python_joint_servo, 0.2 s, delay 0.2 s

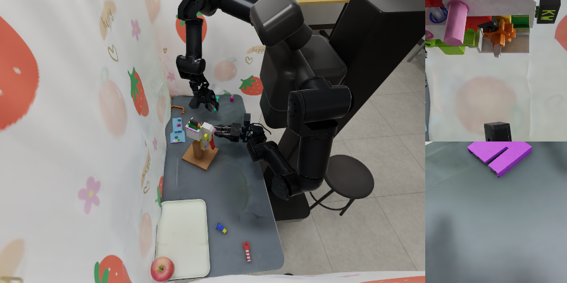R joints -101 -35 151 -107 -92 38 18, 234 -239 98, -42 13 -90, 78 -45 -43, 40. L joints 4 27 -78 -97 3 -19 63, 245 -34 153, 97 -26 -5, -26 -97 0, 20. Camera 323 575 956, -5 -56 -83, -100 10 0
right.servo_j([-1.761, -0.613, 2.644, -1.872, -1.608, 0.665, 0.306])
right.gripper.move(0.040)
left.servo_j([0.072, 0.472, -1.355, -1.694, 0.055, -0.328, 1.092])
left.gripper.move(0.020)

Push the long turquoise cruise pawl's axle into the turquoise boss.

right.servo_j([-1.776, -0.577, 2.686, -2.019, -1.563, 0.715, -0.018])
left.gripper.move(0.019)
